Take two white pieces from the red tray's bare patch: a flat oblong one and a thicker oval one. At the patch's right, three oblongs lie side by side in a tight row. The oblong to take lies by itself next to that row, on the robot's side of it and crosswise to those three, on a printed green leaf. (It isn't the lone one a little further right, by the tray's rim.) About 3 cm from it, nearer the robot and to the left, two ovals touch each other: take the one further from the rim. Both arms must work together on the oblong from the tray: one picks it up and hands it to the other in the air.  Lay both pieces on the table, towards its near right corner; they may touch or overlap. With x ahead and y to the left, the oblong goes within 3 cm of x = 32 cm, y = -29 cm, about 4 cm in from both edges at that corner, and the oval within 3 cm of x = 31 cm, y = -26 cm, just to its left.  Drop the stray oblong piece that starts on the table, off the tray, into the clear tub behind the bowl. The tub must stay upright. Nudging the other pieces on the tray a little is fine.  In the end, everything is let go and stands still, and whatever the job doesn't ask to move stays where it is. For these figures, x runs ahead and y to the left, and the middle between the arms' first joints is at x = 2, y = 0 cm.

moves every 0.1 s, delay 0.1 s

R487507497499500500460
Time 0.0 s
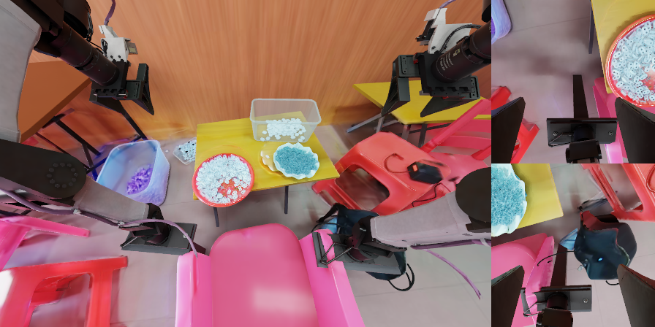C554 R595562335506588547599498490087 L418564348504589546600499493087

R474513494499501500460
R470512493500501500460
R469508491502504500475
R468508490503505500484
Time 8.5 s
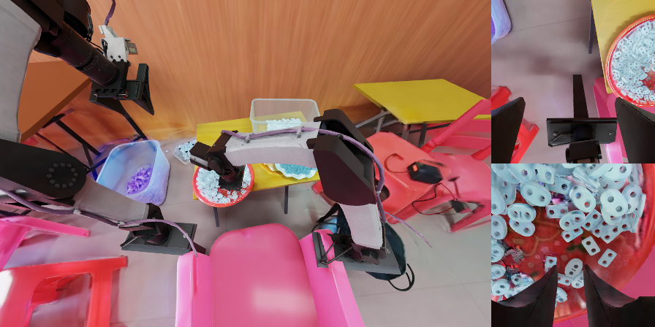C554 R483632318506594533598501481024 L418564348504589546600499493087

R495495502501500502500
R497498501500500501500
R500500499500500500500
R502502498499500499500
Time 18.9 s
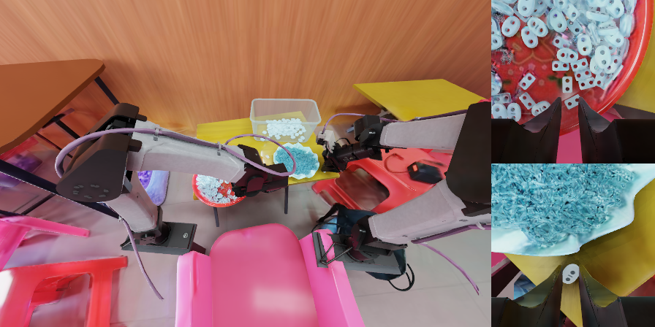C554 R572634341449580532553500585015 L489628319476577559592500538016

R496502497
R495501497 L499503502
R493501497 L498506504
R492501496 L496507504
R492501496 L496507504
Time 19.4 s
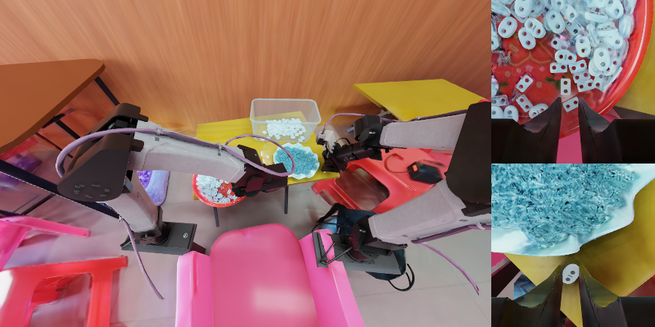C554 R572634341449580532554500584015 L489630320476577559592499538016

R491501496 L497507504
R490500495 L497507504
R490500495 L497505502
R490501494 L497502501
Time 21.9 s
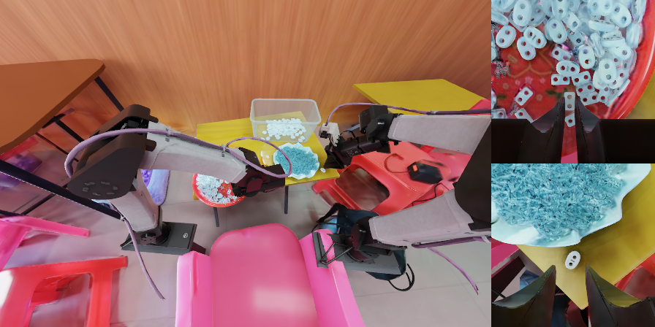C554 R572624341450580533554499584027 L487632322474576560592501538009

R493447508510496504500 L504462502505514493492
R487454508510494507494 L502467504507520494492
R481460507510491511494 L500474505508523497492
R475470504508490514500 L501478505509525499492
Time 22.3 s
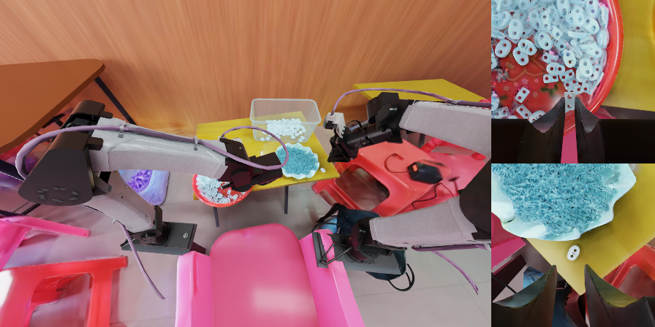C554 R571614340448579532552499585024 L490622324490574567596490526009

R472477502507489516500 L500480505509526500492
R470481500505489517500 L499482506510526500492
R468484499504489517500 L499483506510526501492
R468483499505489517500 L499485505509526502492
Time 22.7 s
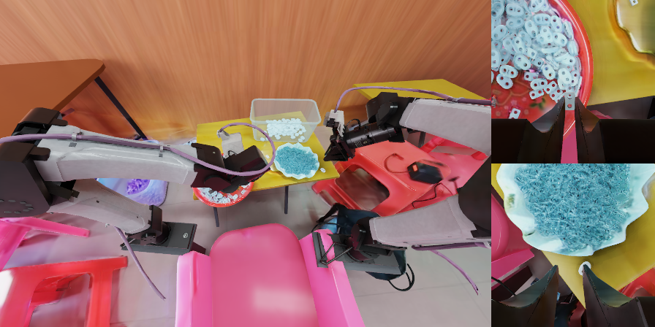C554 R566612339437572528545504589022 L492616327512565575598480501009

R467482498506489518500 L501487503509527502492
R465480497506488518500 L503488502509528501492
R464479496506488518500 L504489500508529501492
R465479496506488518500 L505490499508529501492
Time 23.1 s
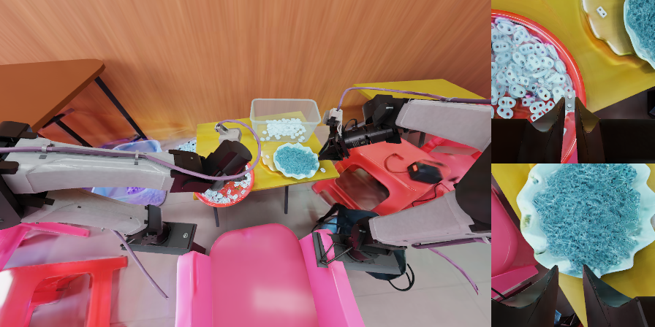C554 R560610340427563525537506593022 L492612330532555577595478477009

R465478496506488518500 L508489498509530500492
R466478496506488518500 L510489497509531499492
R466477496506488518500 L511489496509531499492
R467477496506488518500 L512488495509532498492
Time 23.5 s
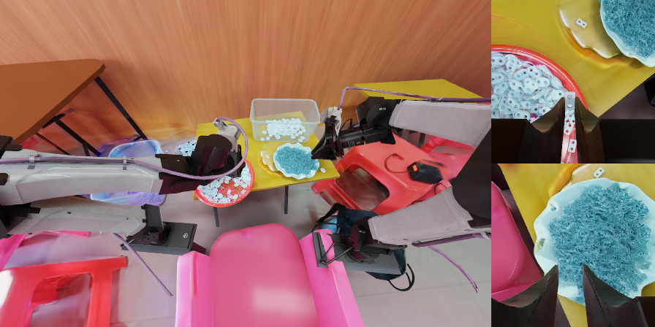C554 R553608339417553519527507596022 L493609334550546573586479454009

R467476496507488518500 L513487493510532497492
R468472500508488518500 L514491493509533497492
R468468502510489518500 L515496491507534498492
R467470501509489518500 L516499491506534499492
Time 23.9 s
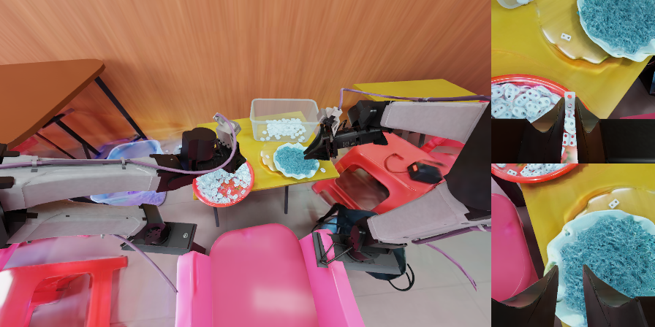C554 R545606338410542512516508598022 L494607337568538563572483433009

R466473498507489519500 L516502489506535499492
R463472498509489518500 L519488492508534495492
R461470499511490517500 L522473496511534492492
R463474493506492515500 L523470496512534491492
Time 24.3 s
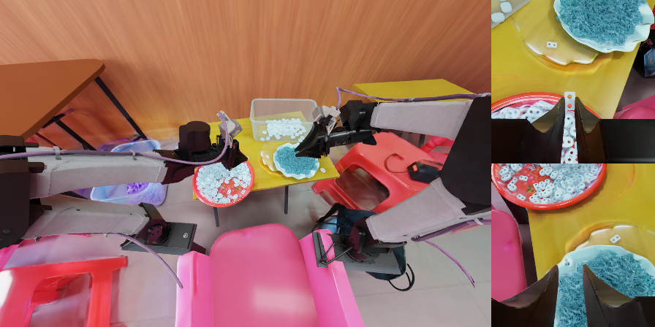C554 R537603340405529506506498600022 L496608339582535546553487416009

R467478486498495512500 L524468497514535490492
R472484484493496509500 L526462500515532490492
R476490483488497507500 L528456503515529490492
R481494484488497505500 L526452504515525489492
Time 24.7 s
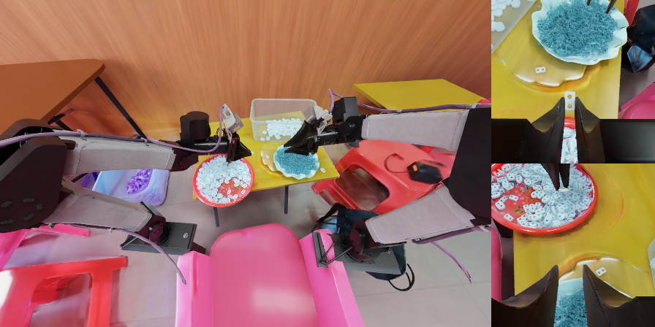C554 R528602342402521506503488599022 L501604342593526527530493405009

R482498486488497504500 L524475498511523491492
R483501489490497503500 L521499491507522494492
R483505490490497502500 L518513488503520497492
R488505490490498501500 L513505489503516497492
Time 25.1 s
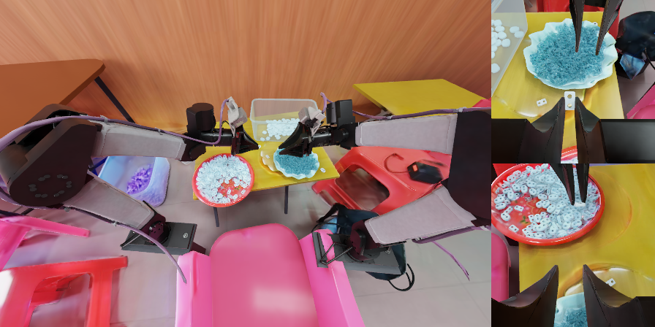C554 R524603341402519504502493600022 L507601344598518512512500401009

R490502491492498501500 L511498489502512497492
R491498492496498501500 L511496490502509497492
R490498492497498502500 L511499491501507498492
R490498492497498502500 L510501491500506499492
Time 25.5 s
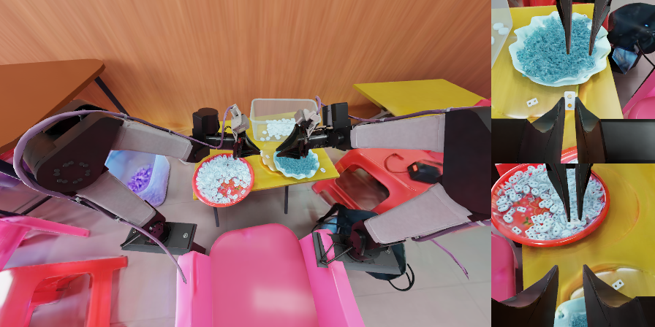C554 R522605341402519503503498600022 L509606343598518506506500400009

R491498492495497501500 L509501490500506499492
R492498492495497501500 L508501491500505499492
R492497493497497501500 L508502491500505499492
R492494494499497501500 L508504490499505499492
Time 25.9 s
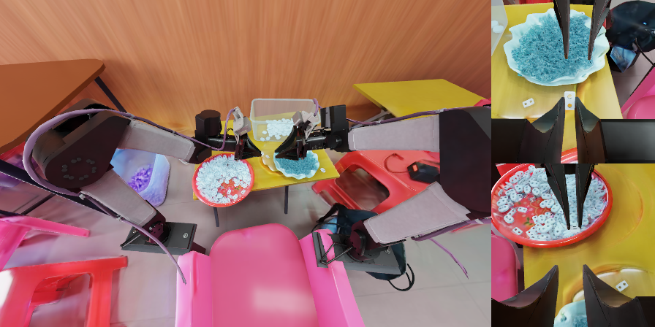C554 R521607340402519503503500600022 L510608342598519505505499400009

R491494494499497501500 L507504490499505500492
R492494495499497502500 L505503490498504500492
R493494495499497502500 L504500491499504499492
R494494494498498502500 L504500491499504499492
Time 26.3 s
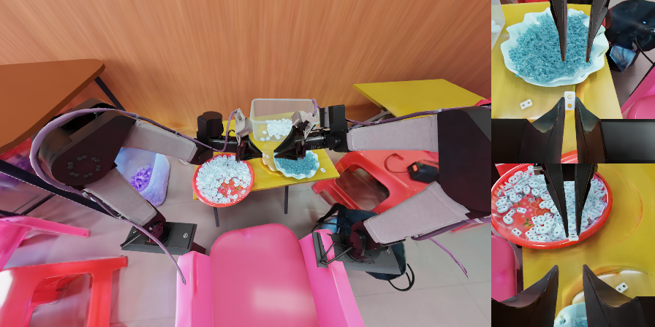C554 R520607340402519503503500600022 L511609342598519504504499400009

R494494493498497501500 L504500491499504499492
R494494492498497501500 L504500491498504500492
R494494493499497501500 L504499491498504500492
R494493494500497502500 L504499491498504499492
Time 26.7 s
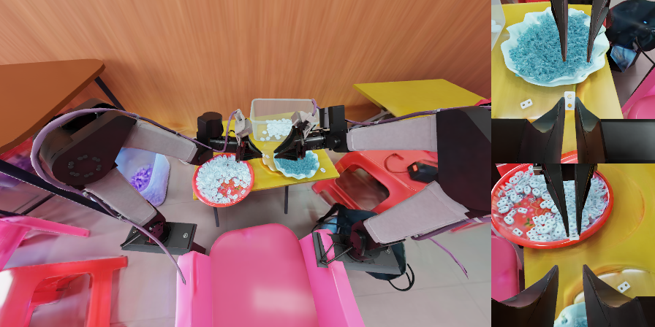C554 R520607340402520503503501600022 L511609342598519504504500400009

R494492494500497502500 L504499491498504499492
R494493493500497502500 L504499491498504500492
R494493493499497501500 L504499491498504500492
R494494493499497501500 L504499491499504499492
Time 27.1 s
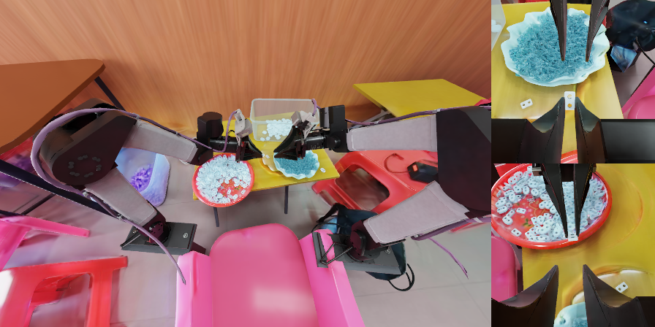C554 R520607340402519503503500600022 L511609342598519504505500400009

R494493493499497501500 L504499491498504499492
R494493493500497502500 L504499490498505499492
R494492493500497502500 L504499491498505499492
R494493493500497502500 L504498491498505499492
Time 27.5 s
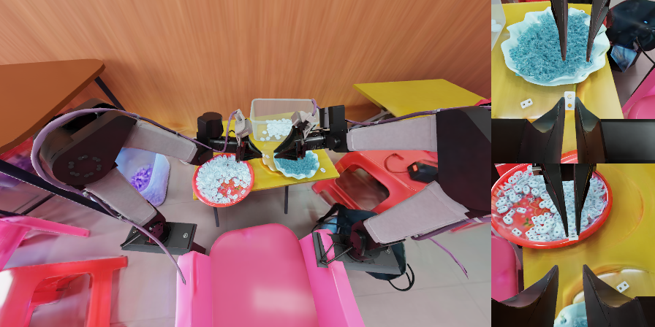C554 R520607340402520503504501600022 L511610342598519505505500400009

R494493492499497502500 L504498490499505499492
R494493492499497501500 L504497491499505499492
R494493492499497501500 L504497491499505499492
R494493492499497501500 L504497491499505499492
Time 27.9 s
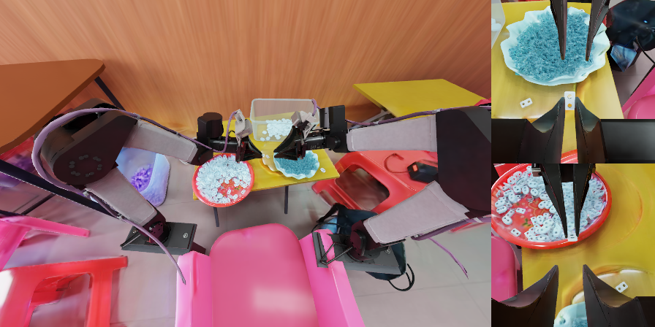C554 R520607340402520504504501600022 L511610342598519505505499400009

R494492493500497502500 L504497490499505499492
R494492493500497502500 L504497491499505499492
R494492493500496502500 L504497491499504499492
R494493492499496502500 L504497492499504499492
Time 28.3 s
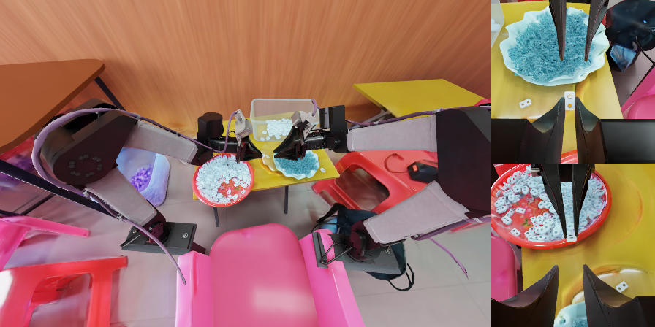C554 R520607341402520504504501600022 L511610342598519504504499400009

R494493492499496502500 L504497492499504499492
R494492493500496502500 L503497492499504499492
R494492493500496502500 L503497493499504499492
R489494493500496502500 L503497493499504499492
R484496494500496502500 L503497492499504499492
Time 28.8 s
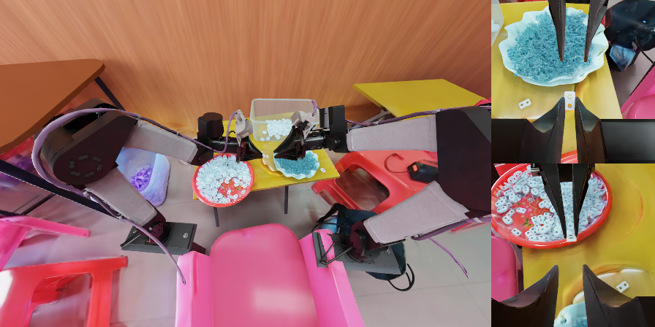C554 R520607341402520504504501600022 L511610342598519504504499400009

R481499494499497501500 L503497492499504499492
R483502492496498501500 L503497492499504499492
R485502493495498500500 L503497493499504499492
R489500492494498500500 L503497493499504499492
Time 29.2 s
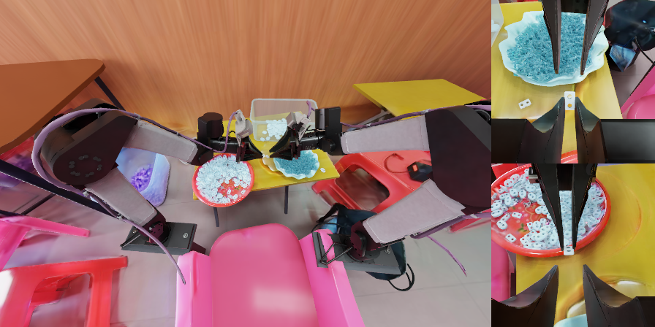C554 R516608341402519503502497600022 L511610341598519504504499400009

R489499494496498501500 L503497494499503499492
R488496495498498501500 L503498494499503499492
R487498494497498501500 L503498494499503499492
R487499493497498501500 L502498495
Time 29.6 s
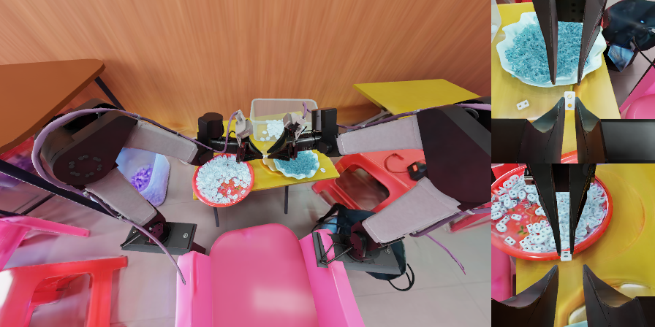C554 R514609341402519503503499600022 L511610341598519503503499400009

R490498493497498501500 L502498495
R493498492496498501500 L502498495
R494497492497498501500 L502498495
R495496492498498501500 L502498495
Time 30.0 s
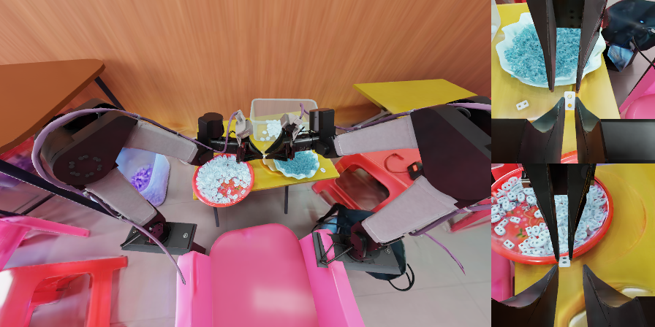C554 R513609342402519503503500600022 L511610341598519503503499400009

R495496492498497501500 L502498496
R494496493499497501500 L502498497
R494495493499497501500 L502498498
R494495493499497501500 L502498498
R494495493499497501500 L502498498
R494495493499497501500 L502498498
R494495493499497501500 L502498498
R495495494 L501498498
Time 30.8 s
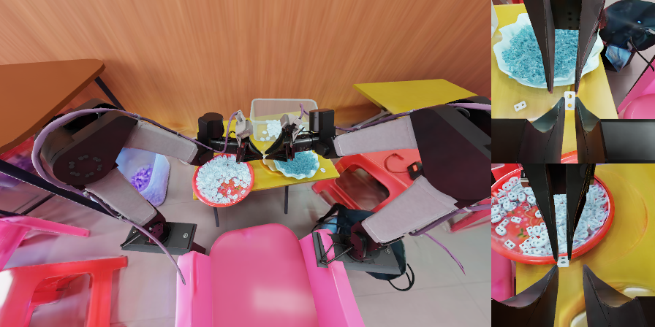C554 R512609341402519503503501600022 L512610340598518501502499400009

R497495496 L501498499
R499495498
R499495498 L500499502
R499495498 L500499502
R499495498 L500499502
R500495498 L500499502
R500495498 L500499502
R500495498 L500499502
R500495499 L500499502
R499495499 L500499502
R499495499 L500499502
R500495499
R499495499 L500499502
R500494496 L500499502
R500493494
R500493494
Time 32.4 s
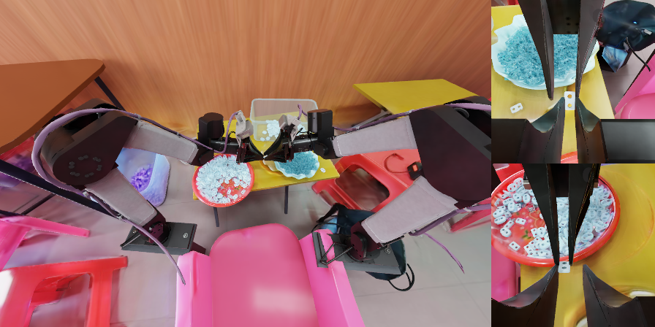C554 R511610340402519501502502600022 L512609339598518500500498400009

R500493494
R500494495
R500494496
R500494496
R500494496
R500494496
R500494496
R500494496
R500494496
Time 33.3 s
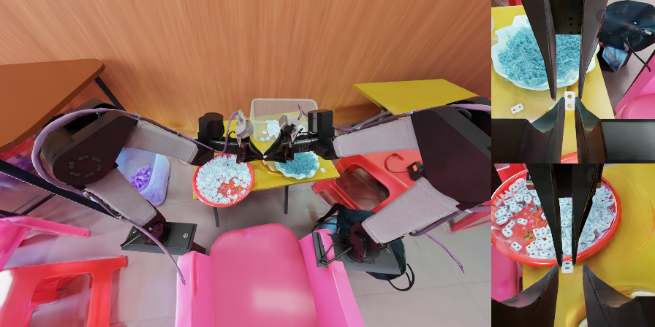C554 R511609339402519501502502600022 L512609339598518500500498400009

R500494497
R500497498
hold
hold
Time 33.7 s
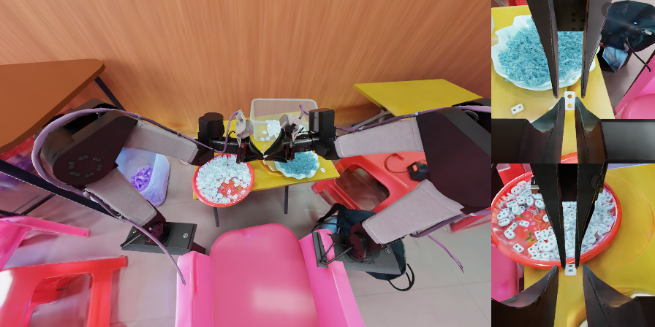C554 R511608339402518501501501600022 L512609339598518500500498400009

hold
R500500499500500500478
R500500499500500500478
R500500499500500500492
R500500499500500500492
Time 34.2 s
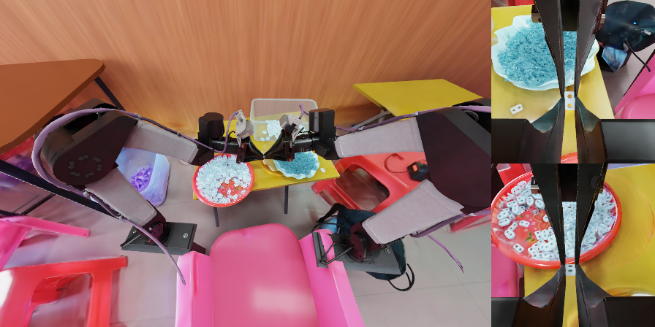C554 R511608339402518501501501600009 L512609339598518499500498400009

R500500499500500500492
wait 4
L500500500500500500518
L500500500500500500518
L500500500500500500514
hold
hold
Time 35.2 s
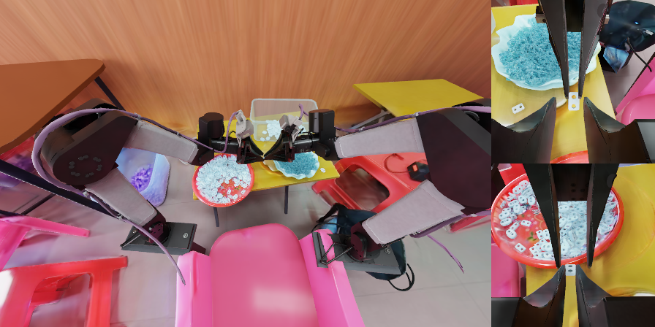C554 R511608338402518501501502600009 L512609340598518500501498400026

hold
R500499502 L494499500
L487498501
R511496502 L479498505499498502500
R522494503 L474497506499496503500
R534490507503502500492 L480494506501494503500
R541486514508504501492 L487495504502493504500
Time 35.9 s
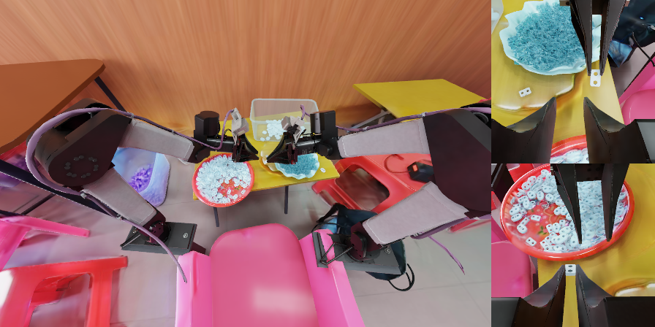C554 R515610335402521499501510599009 L507610343598521504505495400026

R542482517512504502492 L490501504501492506500
R542484517514507501492 L493503507501490506500
R543487517515510500492 L496501509502489506500
R540490515512511498491 L497499509502489506500
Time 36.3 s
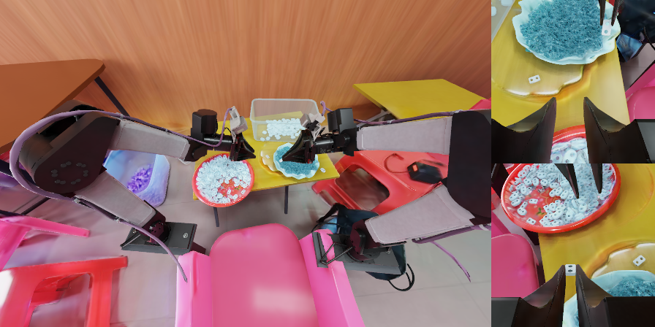C554 R529608337403522507510512599009 L504611345595527512514494401026

R540497510508515497491 L501498510501487507500
R541502509506519496492 L503496513502486507500
R544507506502523495492 L505496516502484508500
R546511504497525495492 L504498517501482508500
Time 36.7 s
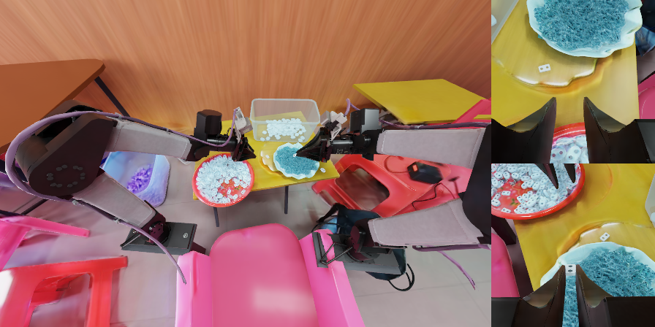C554 R542605339406522525526501596009 L505614348591536522526495403026

R547514504494526495492 L506503519500482508500
R547514505494527495492 L507508520499481509500
R547514505494527495492 L511518519498484508500
R548514504494527495491 L512525517498487507500
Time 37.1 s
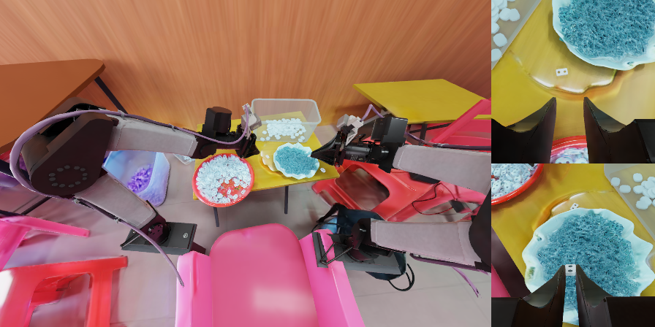C554 R555607340416526548550501587009 L508614353583543536540499409026

R549516505494527495492 L513528515498491504500
R549518505495528495492 L515524514500494502500
R544528506495524496492 L514519511500497501500
R536534506494520497492 L512515507
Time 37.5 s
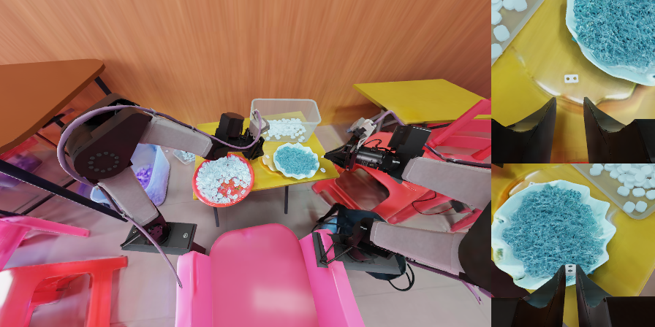C554 R569611341433530568571499571009 L513623358577548542548500412026

R527534505493515499492 L509510504
R519535504492511500492 L505505502
R514532504494508500492 L503502500
R511530503494506501492 L502500500
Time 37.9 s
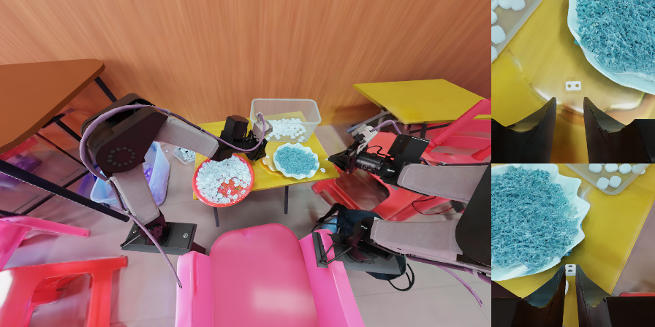C554 R575618344442532575578498562009 L515627359577548542548500412026

R509525501495505501492 L502499499
R508521501495504501492 L502500499
R508519500496504500492 L502500499
R508519501496504500492 L502500499
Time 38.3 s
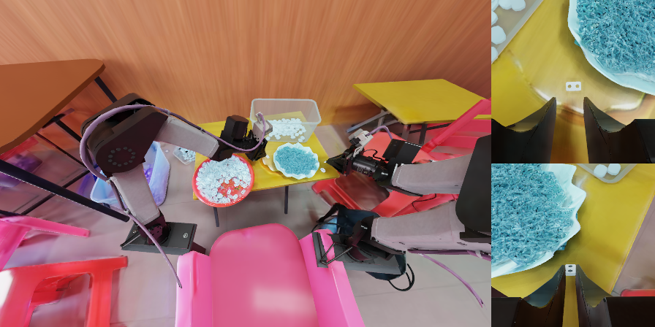C554 R576624345442533575579499561009 L515627359577548542548500412026

R508519500496504500492 L502500499
R507519500496504500492 L502500499
R507518500496504500492
R507516500496504500492
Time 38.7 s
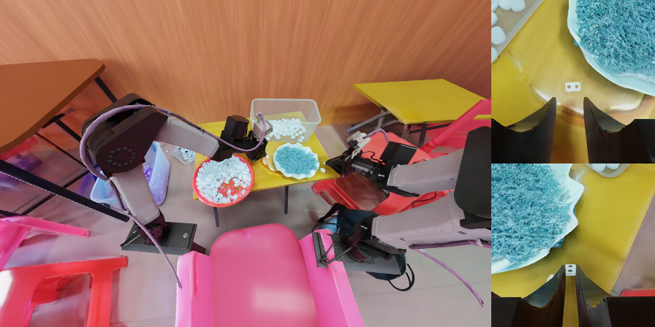C554 R576627345443533575579499561009 L515627359577548542548500412026

R507513500496503500492
R506511499496503500492
R506510499497503500492
R506509500497503500492
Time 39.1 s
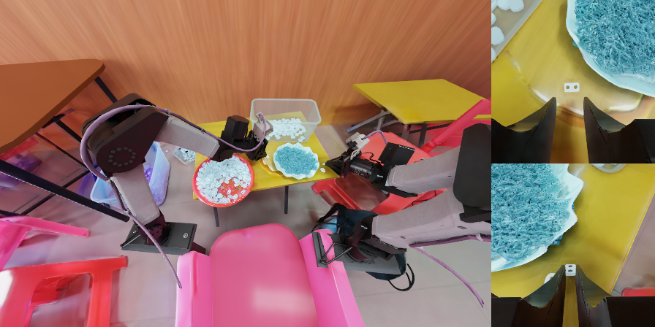C554 R577628345443533575579500561009 L515627359577548542548500412026

R506509499497503500492
R506509499497503500492
R506509500497503500492
R506509500497503500492
R506509499497503500492
R506508500497503500492
R506508500497503500492
R506508500497503500492
R506508500497503500492
R506508500497503500492
R506507500498503500492
R506504500
R504502500
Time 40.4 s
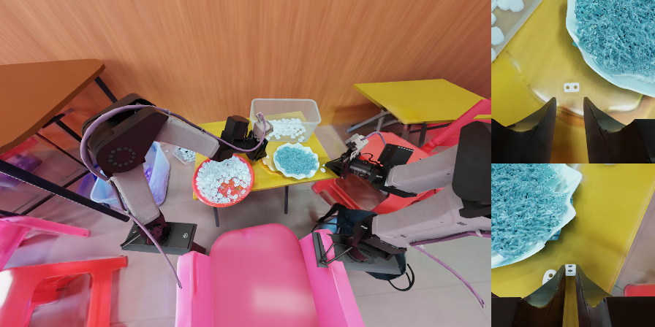C554 R577630345444535575580501560009 L515627359577548542548500412026

R503501500
R502501500
R502501500
R502501500
R502501500
R502501500
R502501500
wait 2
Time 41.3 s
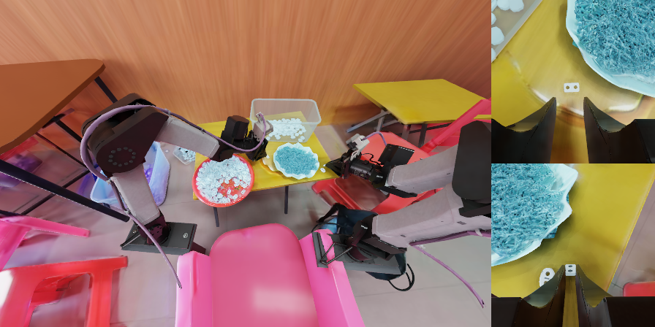C554 R578630345445535576581501559009 L515627359577548542548500412026

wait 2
R500500500500500500516 L503503501
R500500500500500500516 L506507503
R500500500500500500512 L508509504
L507510503
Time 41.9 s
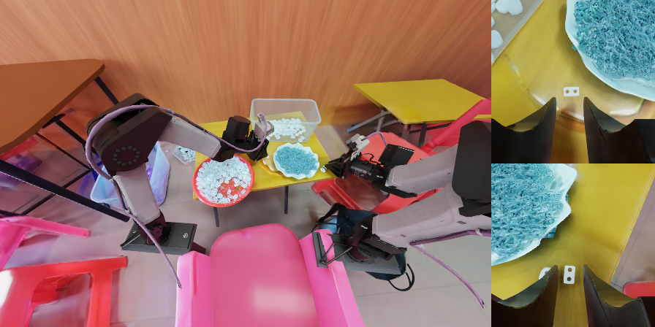C554 R578630345445535576581502558023 L517628360577548542548500412026

L506507503
L505505502
L505505502
L505506502
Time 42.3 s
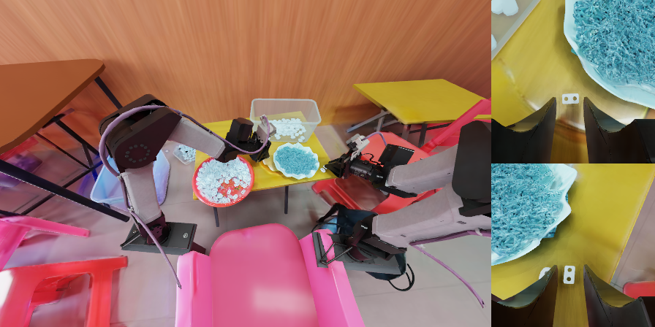C554 R578630345445535576581502558024 L519631361577548542548500412026

L504505502
L502504501
hold
hold
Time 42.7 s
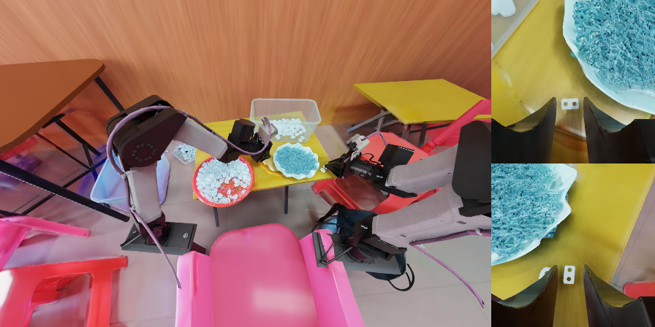C554 R578630345445535576581502558024 L520632361577548542548500412026

hold
L500503499
L499507499498499501500
L498511498497500502500
L497512498497500502500
